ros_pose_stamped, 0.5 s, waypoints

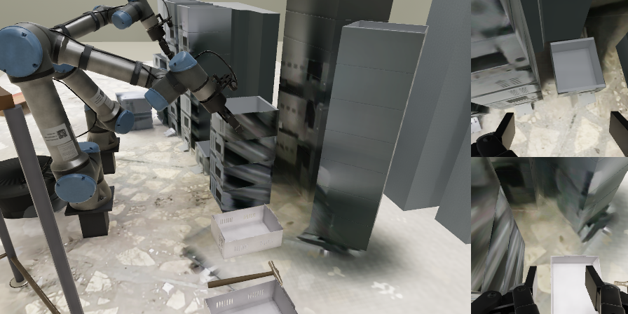R 539 -364 456, 63 8 -77, 12 -99 -1, 48. L 374 307 565, 49 1 -87, -2 -100 -2, 88. Camera 244 -1444 910, 23 86 -45, 97 -24 3
right_pose: {position: {x: 0.5394, y: -0.3645, z: 0.4562}, orientation: {x: -0.939, y: -0.054, z: -0.338, w: 0.024}}
right_gripper: {position: 0.0481}
left_pose: {position: {x: 0.3739, y: 0.3066, z: 0.5648}, orientation: {x: -0.968, y: 0.010, z: -0.251, w: 0.006}}
left_gripper: {position: 0.0876}

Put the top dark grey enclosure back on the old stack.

right_pose: {position: {x: 0.5249, y: -0.2346, z: 0.5210}, orientation: {x: -0.938, y: -0.053, z: -0.341, w: 0.024}}
right_gripper: {position: 0.0478}
